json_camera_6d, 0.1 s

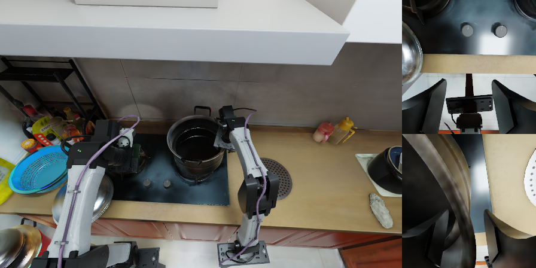R 112 72 835, 4 28 96, 96 26 -11, 50. L -277 132 660, 1 20 98, 100 4 -2, 61. Camera 873, 1 -65 -76
{"right": {"position": [0.112, 0.072, 0.835], "rotation": [0.283, -0.922, 0.262, 0.958, 0.262, -0.113], "gripper": 0.050}, "left": {"position": [-0.277, 0.132, 0.660], "rotation": [0.041, -0.979, 0.201, 0.999, 0.037, -0.022], "gripper": 0.061}}

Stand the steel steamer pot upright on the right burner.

{"right": {"position": [0.117, 0.056, 0.825], "rotation": [0.302, -0.932, 0.201, 0.952, 0.287, -0.102], "gripper": 0.055}, "left": {"position": [-0.277, 0.132, 0.660], "rotation": [0.041, -0.979, 0.201, 0.999, 0.037, -0.022], "gripper": 0.062}}
